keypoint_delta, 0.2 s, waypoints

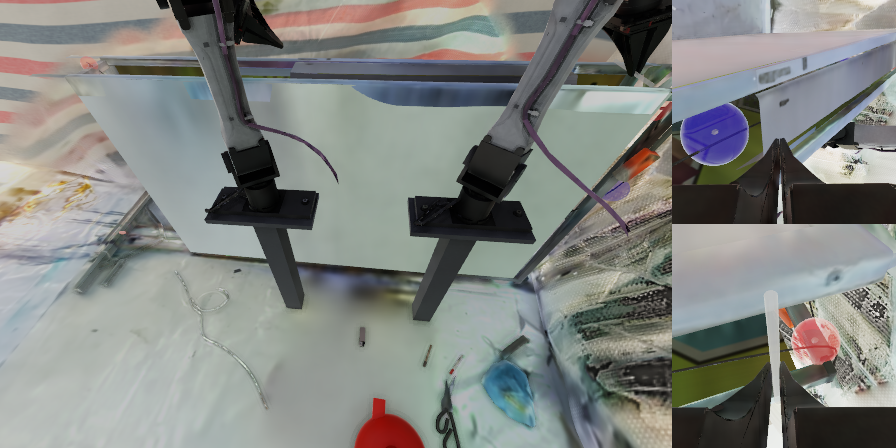R 550 220 561, 32 94 -10, 94 -33 -11, 5. L -131 182 663, 77 54 35, 60 -80 -9, 0. Camera 892, -3 76 65, 100 4 0

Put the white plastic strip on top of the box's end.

R493499494505498499495501501 L493500500493510501492508501
